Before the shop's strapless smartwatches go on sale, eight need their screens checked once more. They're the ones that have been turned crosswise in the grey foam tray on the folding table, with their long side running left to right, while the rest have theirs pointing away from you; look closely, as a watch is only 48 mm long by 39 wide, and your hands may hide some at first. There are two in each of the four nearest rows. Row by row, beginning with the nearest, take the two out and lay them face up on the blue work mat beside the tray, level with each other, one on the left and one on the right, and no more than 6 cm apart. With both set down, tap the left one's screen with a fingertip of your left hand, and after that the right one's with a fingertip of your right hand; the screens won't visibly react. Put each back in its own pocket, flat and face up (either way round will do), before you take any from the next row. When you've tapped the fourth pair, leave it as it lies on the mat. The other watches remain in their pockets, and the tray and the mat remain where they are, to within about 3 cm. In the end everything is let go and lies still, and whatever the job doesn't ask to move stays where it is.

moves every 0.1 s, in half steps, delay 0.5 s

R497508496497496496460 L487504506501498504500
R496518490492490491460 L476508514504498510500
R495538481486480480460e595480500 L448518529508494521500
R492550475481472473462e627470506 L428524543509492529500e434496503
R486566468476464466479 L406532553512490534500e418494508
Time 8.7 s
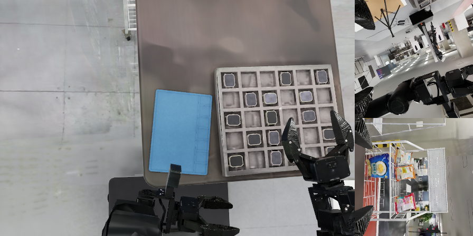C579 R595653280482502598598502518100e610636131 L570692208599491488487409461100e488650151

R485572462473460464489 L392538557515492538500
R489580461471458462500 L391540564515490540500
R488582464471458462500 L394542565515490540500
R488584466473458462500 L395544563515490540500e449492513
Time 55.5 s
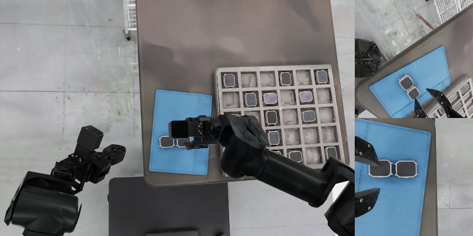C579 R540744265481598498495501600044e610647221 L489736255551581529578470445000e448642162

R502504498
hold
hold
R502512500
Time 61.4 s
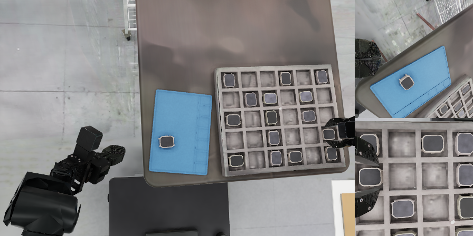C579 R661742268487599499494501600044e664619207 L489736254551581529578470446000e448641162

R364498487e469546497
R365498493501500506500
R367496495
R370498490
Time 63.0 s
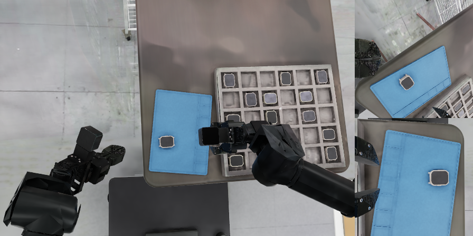C579 R554742264481598499493500600044e624646215 L489736254551581529578470446000e448641162

R463516498
R488520500
R492518499e491494508
R500512500e499496508
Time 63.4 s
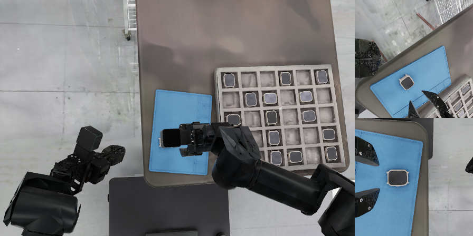C579 R530743262479598498493500600044e606649217 L489736254551581529578470446000e448641162

R502504502
hold
hold
R500512500
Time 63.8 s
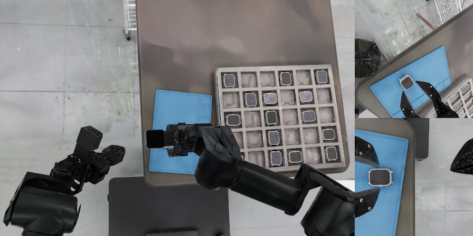C579 R524746261480598498494501600044e598648218 L489736254551581529578470446000e448641162

R500524500
R502522498
R504514497
R500506500498500502484
R500504498498500502484
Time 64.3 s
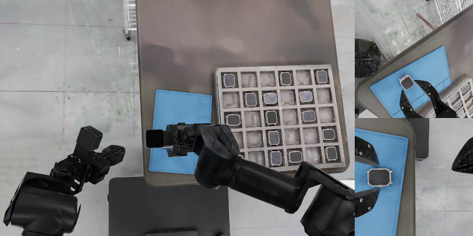C579 R524747262480598499493500600044e597648218 L489736254551581529578470446000e448641162

R502486500500500500488
R504470499500502500490e522492519
R508452501500500500490e534490522
R516440507502498500490
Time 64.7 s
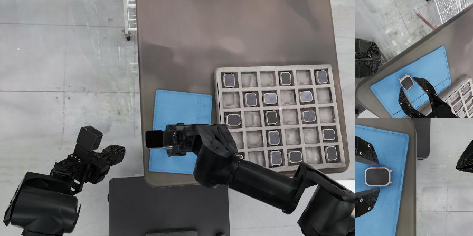C579 R524750261479598498493500600041e596648218 L489736254551581529578470446000e448641162

R541452503
R565466503
R600484505
R614490502
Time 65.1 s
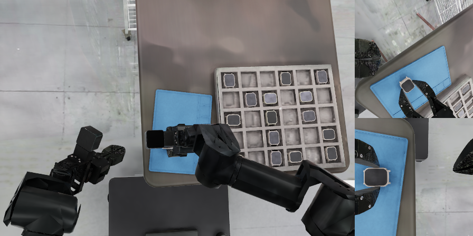C579 R526745261480598497494501600039e601647220 L489736254551581529578470446000e448641162

R624494501
R620494501
R622496503
R624498503
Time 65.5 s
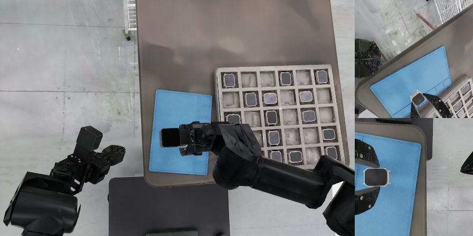C579 R539738262480598498493500600039e615645220 L489736254551581529578470446000e448641162

R624502503
R625502505
R611504505
R598504505
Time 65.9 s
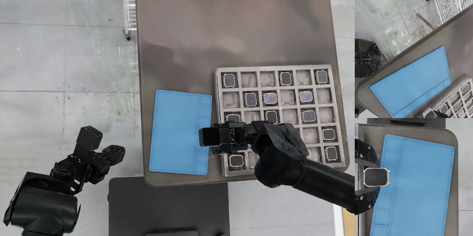C579 R565737263480598498493501600039e636641216 L489736254551581529578470446000e448641162

R569506502
R549508502
R518504501
R510502500
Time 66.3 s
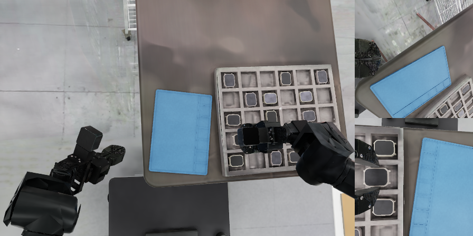C579 R590738263479598498493501600039e651633210 L489736254551581529578470446000e448641162

hold
hold
R500510500
R498520500
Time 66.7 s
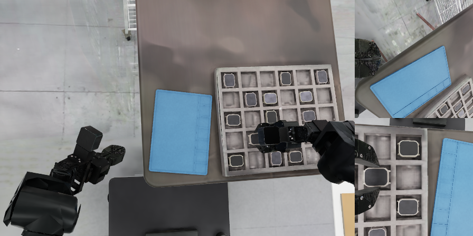C579 R600739263479598498493501600039e656629207 L489736254551581529578470446000e448641162

R498526498
R499528496
R501524496500500500505
R501516496
R502508498500500500514
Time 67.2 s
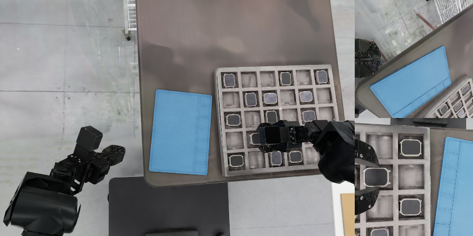C579 R600741264479598498493500600039e656630207 L489736254551581529578470446000e448641162

R500504498
R497490496
R499476496500500500496
R489464506500500500493
